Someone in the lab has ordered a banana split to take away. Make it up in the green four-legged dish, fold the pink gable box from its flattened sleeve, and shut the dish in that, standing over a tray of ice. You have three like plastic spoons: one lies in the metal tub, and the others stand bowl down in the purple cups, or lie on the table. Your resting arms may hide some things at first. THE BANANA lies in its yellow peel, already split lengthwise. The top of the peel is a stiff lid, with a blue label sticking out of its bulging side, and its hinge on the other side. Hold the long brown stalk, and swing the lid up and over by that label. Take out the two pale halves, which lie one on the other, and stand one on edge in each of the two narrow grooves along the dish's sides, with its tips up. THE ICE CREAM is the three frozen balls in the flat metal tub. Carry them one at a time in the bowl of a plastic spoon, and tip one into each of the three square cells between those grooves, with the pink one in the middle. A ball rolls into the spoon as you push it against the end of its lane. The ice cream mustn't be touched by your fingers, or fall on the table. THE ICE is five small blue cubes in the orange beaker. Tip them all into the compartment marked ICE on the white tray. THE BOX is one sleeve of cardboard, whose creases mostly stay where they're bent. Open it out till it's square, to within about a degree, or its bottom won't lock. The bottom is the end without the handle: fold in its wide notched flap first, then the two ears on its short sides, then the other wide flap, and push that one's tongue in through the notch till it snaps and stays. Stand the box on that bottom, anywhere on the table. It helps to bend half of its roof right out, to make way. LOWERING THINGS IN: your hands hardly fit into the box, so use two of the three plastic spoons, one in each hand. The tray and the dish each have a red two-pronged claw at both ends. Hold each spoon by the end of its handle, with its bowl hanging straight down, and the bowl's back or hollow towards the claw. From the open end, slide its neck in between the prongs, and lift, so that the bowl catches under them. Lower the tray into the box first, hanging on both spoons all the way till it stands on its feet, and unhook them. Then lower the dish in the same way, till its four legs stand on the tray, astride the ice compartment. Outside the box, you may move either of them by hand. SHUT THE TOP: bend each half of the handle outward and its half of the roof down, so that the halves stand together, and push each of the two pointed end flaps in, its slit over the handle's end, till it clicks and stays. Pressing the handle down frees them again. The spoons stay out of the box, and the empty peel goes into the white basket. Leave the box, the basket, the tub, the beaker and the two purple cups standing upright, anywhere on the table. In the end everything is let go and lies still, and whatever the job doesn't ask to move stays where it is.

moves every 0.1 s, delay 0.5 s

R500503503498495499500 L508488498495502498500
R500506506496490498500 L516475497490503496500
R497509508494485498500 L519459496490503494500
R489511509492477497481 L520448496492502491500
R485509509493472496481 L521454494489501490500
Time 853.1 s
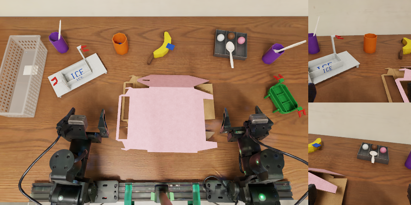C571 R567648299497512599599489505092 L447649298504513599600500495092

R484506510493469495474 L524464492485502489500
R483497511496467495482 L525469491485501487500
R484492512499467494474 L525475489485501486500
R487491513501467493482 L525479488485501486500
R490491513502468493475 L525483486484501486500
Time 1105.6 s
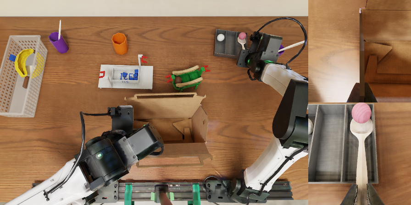C571 R593680367509572569599501486010 L479648279496586550600502506002

R497464496
R498456499
R499459504505500500491
R500465508506500499491
R500472509506500499491
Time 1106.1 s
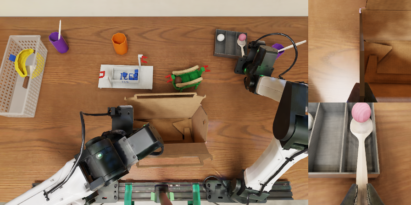C571 R593682364510565575599500486010 L479648279496586550600502506002

R500474509505499499491
R500474509506499500491
R500473510506499500491
R500474510506499499491
R500480507505500499491
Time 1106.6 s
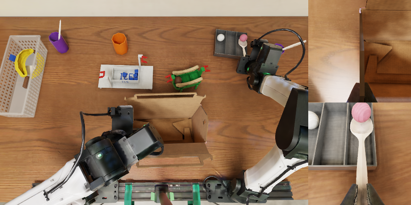C571 R592678361510567573599501486010 L479648279496586550600502506002

R500492503
R499501500
R499503500
R499503500
R499503500
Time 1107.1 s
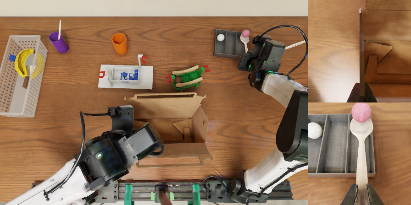C571 R593672363510564576599500486010 L479648279496586550600502506002

R499503500
R499503500
R499503499
R500503499
R500503499
R499503499
R496488495498498500491
R494472490498496500491
R488457484500492500491
R482441484505488499491
R476447479505484498491
R473462473502482498491
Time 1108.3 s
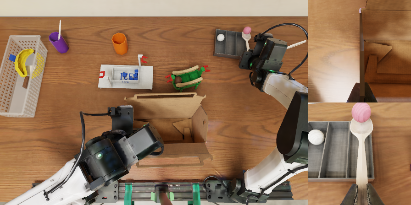C571 R593671363510564576599500486010 L479648279496586550600502506002

R477482475499485499491
R475493471497484499491
R473497466496483499491
R476497470497484499491
R474493470499483499491
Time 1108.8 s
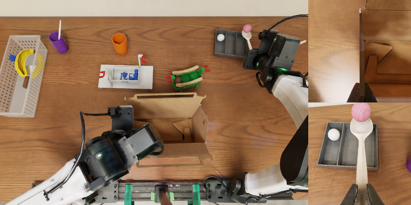C571 R588656355504565576600501494010 L479648279496586550600502506002

R471496466498481499491
R473500468498483499491
R471499469499482499491
R468502465498481499491
R472504468497483500491
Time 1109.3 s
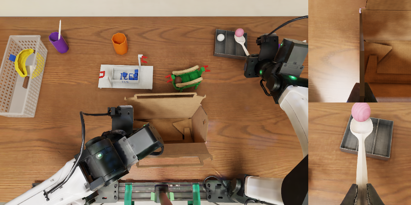C571 R580649344491566574599500511010 L479648279496586550600502506002

R471504468498482500491
R470506465498481499491
R472508468498483500491
R472509469499482500491
R473513469498483500491
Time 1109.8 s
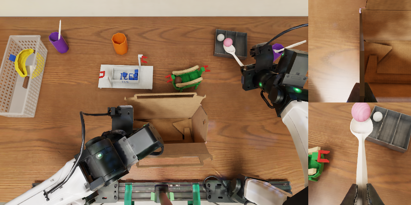C571 R572647332479569570596500528010 L479648279496586550600502506002

R477514473497485500491
R480514477498487500491
R482516479498488500491
R482518479498489501491
R486514484498491501491
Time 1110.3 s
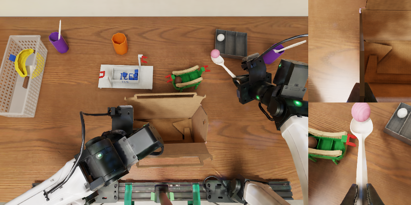C571 R564648321469570564590500544010 L479648279496586550600502506002

R488512486498492501491
R488511487499493501491
R488512486498493501491
R488512486498493501491
R490510489499493501491
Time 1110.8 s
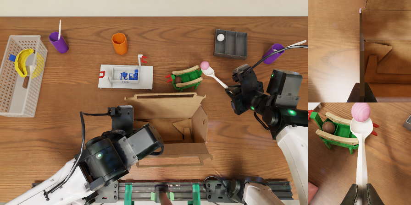C571 R559652315463571559585500553010 L479648279496586550600502506002

R490510488499493501491
R490510488499493501491
R490509489499494501491
R491508491499494501491
R492506492499495501491
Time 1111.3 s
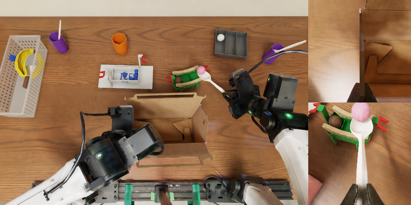C571 R557655312461572557583501556010 L479648279496586550600502506002

R493506493500495501491
R493506493499496501491
R493506493499496501491
R495504494499497501491
R497503496
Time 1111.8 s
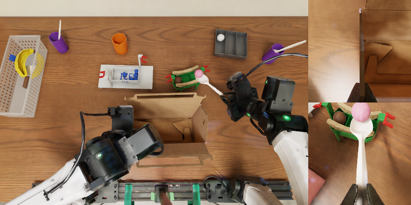C571 R556656311460572556582501557010 L479648279496586550600502506002

R498501498
R499501498
hold
hold
hold
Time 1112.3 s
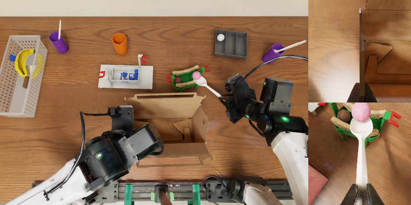C571 R555657310458572555580501560010 L479648279496586550600502506002

hold
R498498502497500498491
R497495504494500495491
R497489510493501493491
R501483517494502491491
R502483518494503490491
R503485518494504490491
R503487518495504490491
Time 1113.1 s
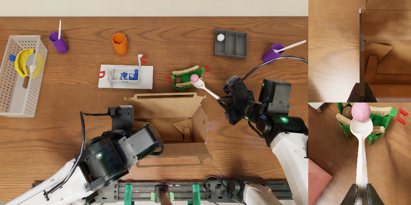C571 R553658308456574551579504562010 L479648279496586550600502506002

R503488518495505491491
R503489518495505492491
R503489518496505492491
R503490518496505492491
R502490517496504492491
